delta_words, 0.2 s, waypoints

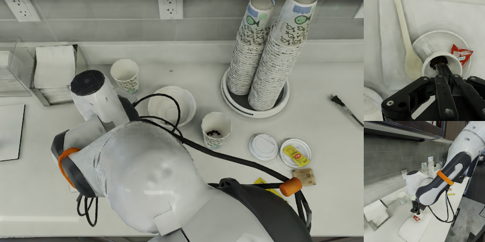R -191 833 335, 1 100 0, -98 1 -19, 7. Camera 893, -1 89 45, 100 1 0

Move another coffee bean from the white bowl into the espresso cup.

R up 2 tipaway 0 open 8
